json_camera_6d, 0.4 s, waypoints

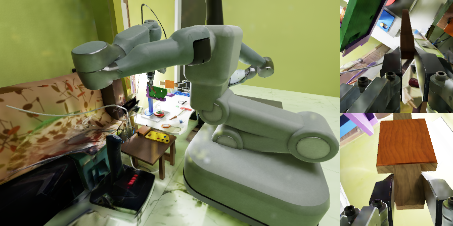R 44 -211 1229, -100 1 -8, -1 -100 4, 26. L -107 -157 931, -8 67 74, -3 74 -67, 13. Camera 567, -1 -89 -46
{"right": {"position": [0.044, -0.211, 1.229], "rotation": [0.084, -0.040, -0.996, -0.009, -0.999, 0.040], "gripper": 0.026}, "left": {"position": [-0.107, -0.157, 0.931], "rotation": [0.996, 0.074, 0.041, -0.027, 0.742, -0.670], "gripper": 0.013}}

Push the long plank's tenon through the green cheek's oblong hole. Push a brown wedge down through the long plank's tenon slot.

{"right": {"position": [-0.020, -0.215, 1.187], "rotation": [0.371, 0.312, -0.874, -0.023, -0.938, -0.345], "gripper": 0.000}, "left": {"position": [-0.129, -0.212, 0.975], "rotation": [0.851, 0.517, -0.093, -0.420, 0.561, -0.713], "gripper": 0.000}}
